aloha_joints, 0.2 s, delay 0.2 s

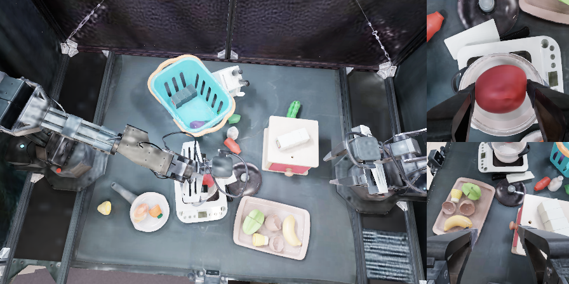R joints 10 -59 47 0 61 2, -37 -263 242, -11 64 -76, 99 16 0, 48. L joints -12 2 19 13 47 -26, -53 44 130, 9 -40 -91, -99 -11 -5, 53. Camera -234 21 923, 34 1 -94, 7 -100 2
[-0.205, 0.038, 0.334, 0.231, 0.813, -0.446, 0.82, 0.167, -1.025, 0.815, -0.008, 1.057, 0.027, 0.74]

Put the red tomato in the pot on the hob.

[-0.196, 0.099, 0.406, 0.268, 0.685, -0.493, 0.19, 0.167, -1.025, 0.815, -0.008, 1.057, 0.027, 0.75]
